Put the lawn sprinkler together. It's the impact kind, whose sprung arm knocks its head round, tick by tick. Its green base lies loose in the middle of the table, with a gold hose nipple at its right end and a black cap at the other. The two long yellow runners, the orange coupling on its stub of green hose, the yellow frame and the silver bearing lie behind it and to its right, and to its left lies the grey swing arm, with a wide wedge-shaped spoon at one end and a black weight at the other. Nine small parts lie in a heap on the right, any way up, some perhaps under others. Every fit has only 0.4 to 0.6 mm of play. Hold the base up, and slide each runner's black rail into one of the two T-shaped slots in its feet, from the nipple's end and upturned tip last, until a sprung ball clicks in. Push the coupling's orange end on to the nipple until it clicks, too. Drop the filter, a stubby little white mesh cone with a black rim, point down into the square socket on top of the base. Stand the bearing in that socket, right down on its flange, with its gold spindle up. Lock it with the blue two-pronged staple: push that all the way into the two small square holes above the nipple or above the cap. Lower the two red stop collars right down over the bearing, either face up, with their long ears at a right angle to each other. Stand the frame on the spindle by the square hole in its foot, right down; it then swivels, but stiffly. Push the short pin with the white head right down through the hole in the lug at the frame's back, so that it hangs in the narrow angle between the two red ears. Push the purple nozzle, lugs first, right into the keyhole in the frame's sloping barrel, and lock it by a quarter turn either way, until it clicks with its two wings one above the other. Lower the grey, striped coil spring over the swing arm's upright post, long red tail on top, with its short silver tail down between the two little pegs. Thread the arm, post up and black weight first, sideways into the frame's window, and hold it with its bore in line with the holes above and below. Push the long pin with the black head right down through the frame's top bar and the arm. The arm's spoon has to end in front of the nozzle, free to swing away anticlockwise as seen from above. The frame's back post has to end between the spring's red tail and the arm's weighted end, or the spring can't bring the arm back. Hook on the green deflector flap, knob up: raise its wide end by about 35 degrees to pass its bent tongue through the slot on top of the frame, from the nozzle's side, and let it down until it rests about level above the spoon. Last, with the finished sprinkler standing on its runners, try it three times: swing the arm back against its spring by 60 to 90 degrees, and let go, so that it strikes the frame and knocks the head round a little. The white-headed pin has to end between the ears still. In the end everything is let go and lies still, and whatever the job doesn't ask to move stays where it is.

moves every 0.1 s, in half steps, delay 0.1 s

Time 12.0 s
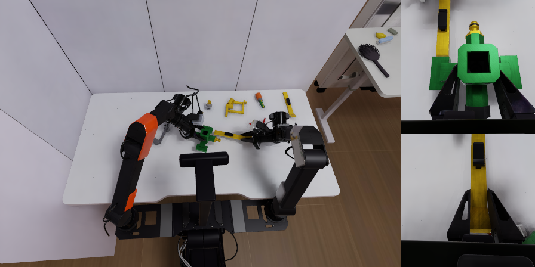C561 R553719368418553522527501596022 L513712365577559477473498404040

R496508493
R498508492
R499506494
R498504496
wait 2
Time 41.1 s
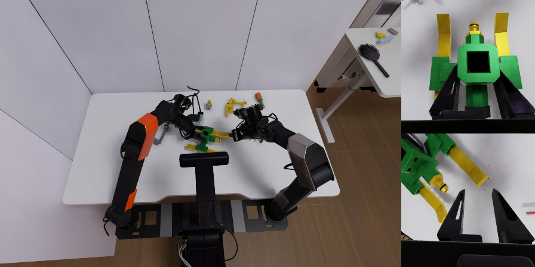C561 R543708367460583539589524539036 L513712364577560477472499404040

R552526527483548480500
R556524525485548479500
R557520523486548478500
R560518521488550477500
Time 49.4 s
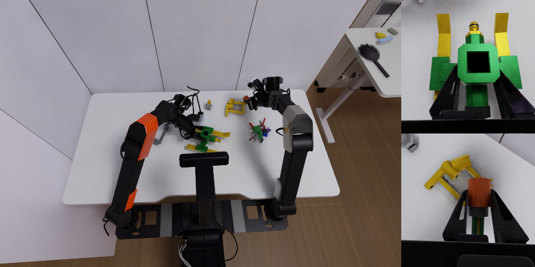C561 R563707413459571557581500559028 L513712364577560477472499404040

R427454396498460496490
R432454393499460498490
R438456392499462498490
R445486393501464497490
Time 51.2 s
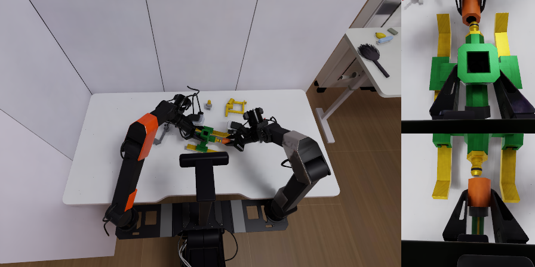C561 R535713359434574516527503596028 L513712364577560477472499404040

hold
hold
hold
R500500500502500504490
R500498500503502505490
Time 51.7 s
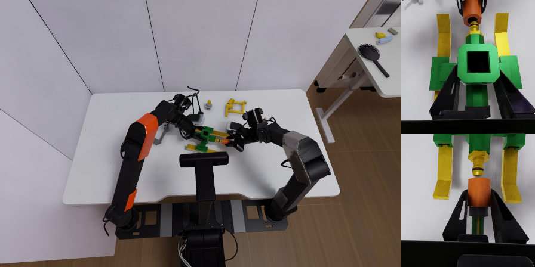C561 R534713358434574516526502596028 L513712364577560477472499404040

R501498497501502506490
R501498497501502506490
R501496497
R502494499
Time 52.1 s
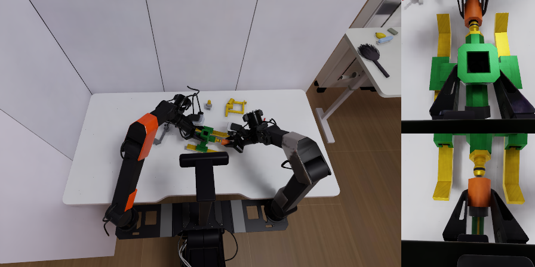C561 R534714358433572517527503596028 L513712364577560477472499404040

R500494500
R501494502
R501494502
R501496502
hold
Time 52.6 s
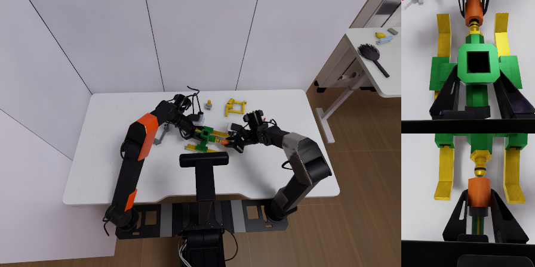C561 R534713358433572517527503596028 L513712364577560477472499404040

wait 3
R498498501
R498496501501500502490
R496498502
R492498502
R490500503
R488502504
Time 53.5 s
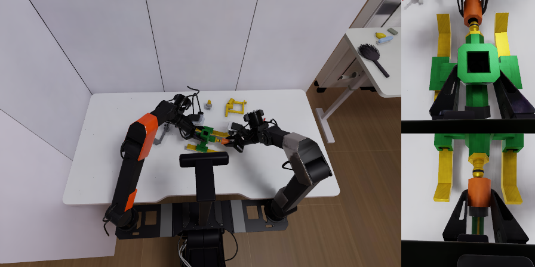C561 R534713358432571518528503596028 L513712364577560477472499404040

R486502503
R486500503
R486502503
R487500505
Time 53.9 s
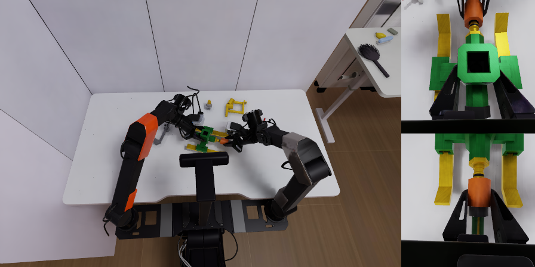C561 R532713358432571518528503596028 L513712364577560477472499404040

R490500503
R493500504
R495500503
R494500501
R495500503
R495498503
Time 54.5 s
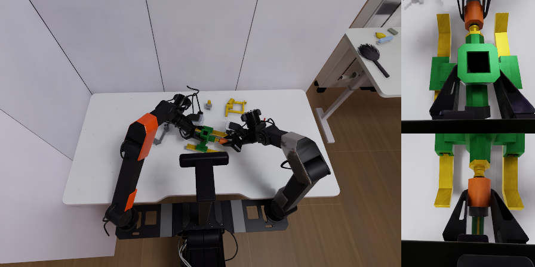C561 R531713359432571518528503596028 L513712364577560477472499404040

R498500501
hold
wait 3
R500502500501498502490
R494502501500496504490
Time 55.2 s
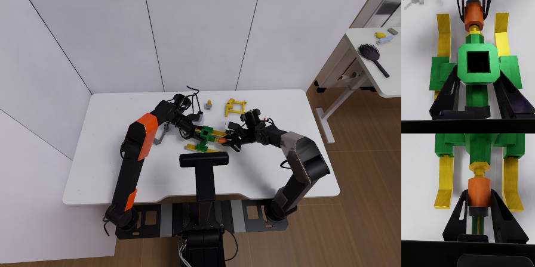C561 R531713359432571518528502596028 L513712364577559477472499404040

R488500504500496504490
R486500503
R484500504
R487500502
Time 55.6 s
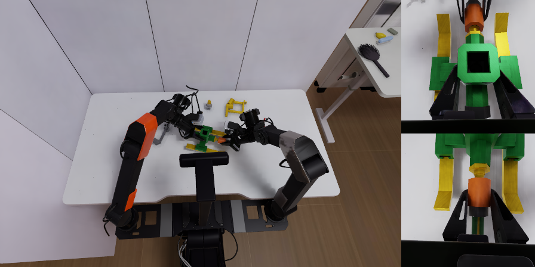C561 R530713360430570518527502596028 L512712365577560478473499404040

R483498502 L504500498
R481496503 L505500497
R483498502 L505500497
R487500502
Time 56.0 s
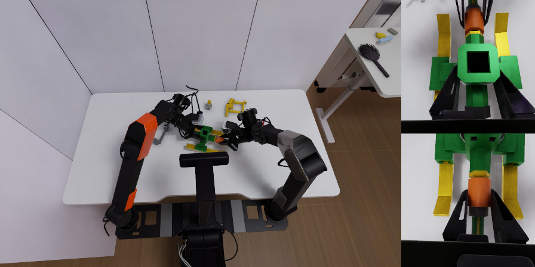C561 R528713360430570517526502596028 L513712365577560478473499404040

R489500501
R489498501
R491496500
R491496500
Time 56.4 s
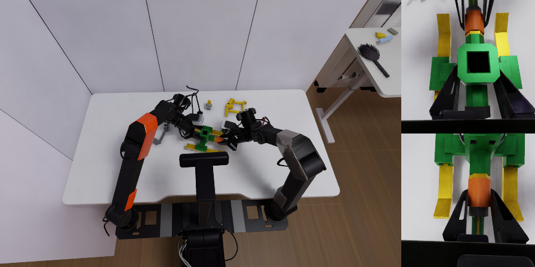C561 R527713361431570517527502596028 L513712365577560478473499404040

R491496500
R491496500
R493496499 L501498497
R493496499 L503498496
R493496499 L504496498
R493494499 L504496498
R496494500 L504496498
R496494500 L504496498
R496494500 L504496498
R496494500 L504496498
R496494500 L504496500
R496494500 L504496498
R496494500501500502516 L504496498
R496494500501500502516 L504496498
R496496500503498501514 L504496498
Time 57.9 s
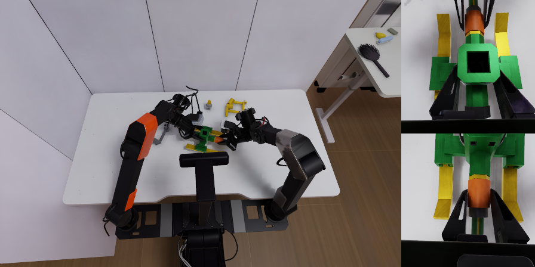C561 R525712361430569517526502597035 L513712364577559477472498404040

R510508497 L493502508
R510510497 L489502510
R508506498 L491500509
R506504499 L496500505
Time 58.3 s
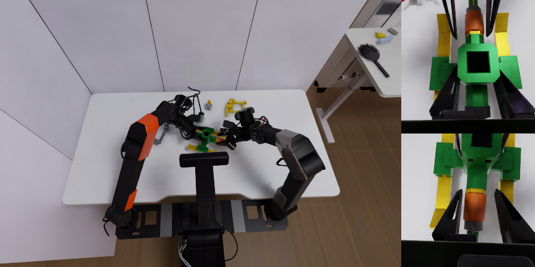C561 R524712361429568517525502597043 L514712364577559476471498404040

R504504500
R503504501
R514490497
R524478494
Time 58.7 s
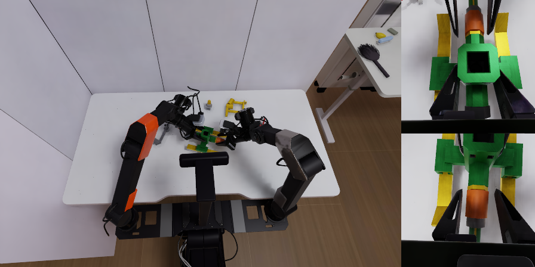C561 R525712360430569517525502597043 L513712364577560477472498404040

R537462497499504503500
R542450499500506504500
R545466513488522504495 L499516503
R543486527476538501495 L500530504499498498490
